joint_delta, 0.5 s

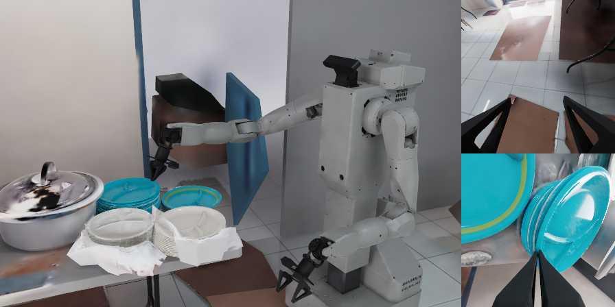R joints -53 -41 36 63 36 10 69, 816 -400 105, 49 14 -86, 83 25 51, 4. L joints -6 8 0 -97 0 40 0, 596 285 -155, 78 8 -62, -2 -99 -15, 89. Torso joints -450. Base. Camera 1521 1409 922, -49 -80 -34, -85 52 0

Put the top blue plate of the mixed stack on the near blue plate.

R567459458586492482392496 L500500500500500500500499 B500500500
